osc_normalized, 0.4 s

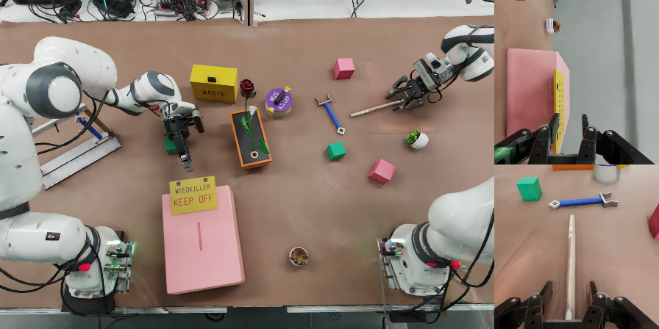R 554 -562 15, -21 68 -70, 96 29 0, 52. L 247 221 136, -95 -31 0, 0 1 100, 34. Camera -77 22 1045, 34 0 -94, -1 -100 0

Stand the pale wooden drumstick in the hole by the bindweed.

[0.000, 0.000, 0.000, 0.000, 0.000, 0.000, 0.71, -0.046, -0.010, -0.042, 0.000, 0.000, 0.000, 0.20]
